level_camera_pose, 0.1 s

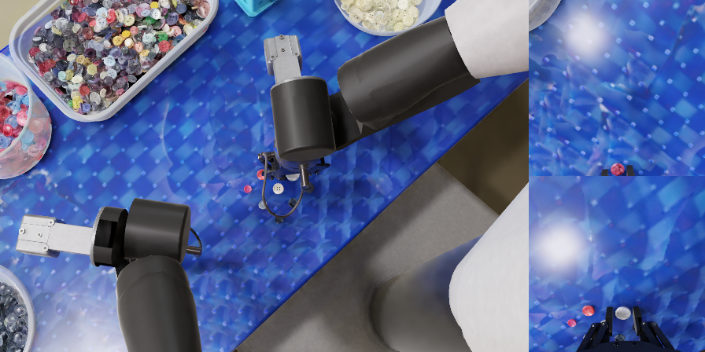R 40 940 224, 0 100 0, 100 0 9, 24. L -124 932 93, 0 100 -1, 14 1 99, 22. Camera 953, 0 97 23, 100 0 0
R510735306500600500600500509024 L469733273500600499514501599022

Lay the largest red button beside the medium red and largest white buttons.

R510734306500600500600500509032 L469734273499600499514501599023
